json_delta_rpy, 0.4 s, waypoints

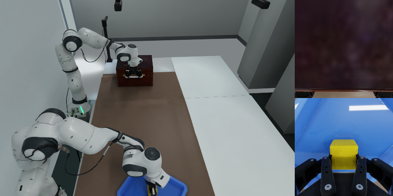R 572 -437 50, 1 -1 -100, 7 -100 1, 44. L 483 545 115, 0 7 -100, 100 -3 0, 87. Camera 518 -905 1111, 5 76 -65, 100 -6 0

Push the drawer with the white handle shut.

{"right": {"position": {"x": 1.7, "y": 1.8, "z": -9.5}, "rotation": {"roll": 0.3, "pitch": 0.6, "yaw": 0.5}, "grip": 0.04}}
